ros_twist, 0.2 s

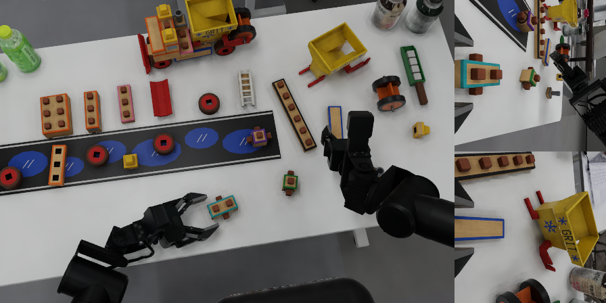R 486 -267 45, 76 -12 -64, -16 -99 0, 45. L 352 58 26, 22 -92 -33, -97 -23 -1, 63. Camera 140 51 1113, 30 -5 -95, -16 -99 0

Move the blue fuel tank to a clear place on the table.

right_twist: {linear: {x: 0.048, y: -0.004, z: -0.045}, angular: {x: 0.00, y: 0.00, z: 0.00}}
right_gripper: {position: 0.046}
left_twist: {linear: {x: 0.000, y: 0.000, z: 0.000}, angular: {x: 0.00, y: 0.00, z: 0.00}}
left_gripper: {position: 0.063}
